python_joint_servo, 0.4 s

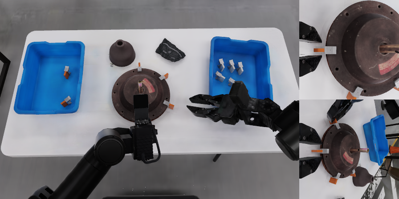R joints -10 -57 36 -104 -32 12 34, 424 -148 135, 35 76 -55, 91 -41 0, 25. L joints -8 12 -37 -105 77 47 79, 365 27 43, 40 2 -92, 5 -100 0, 25. Camera 147 5 864, 38 -1 -93, -1 -100 0
right.servo_j([-0.181, -1.003, 0.621, -1.818, -0.560, 0.216, 0.590])
right.gripper.move(0.025)
left.servo_j([-0.144, 0.214, -0.648, -1.837, 1.352, 0.827, 1.375])
left.gripper.move(0.025)

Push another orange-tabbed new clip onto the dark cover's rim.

left.servo_j([-0.132, 0.268, -0.624, -1.966, 1.488, 0.858, 1.494])
